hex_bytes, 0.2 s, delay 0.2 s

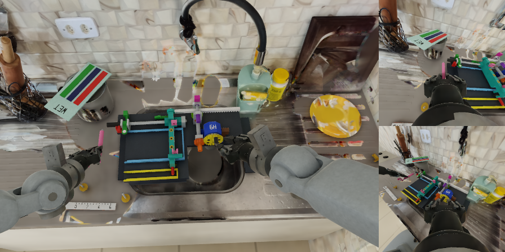R 93 776 373, -41 72 57, 80 -1 59, 30. L -291 860 394, 11 70 70, 97 -22 6, 14. Camera 952, 0 88 48, 100 0 0

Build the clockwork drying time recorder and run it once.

800800800800800800B3D8DA94C75A8137FBB2AFFF
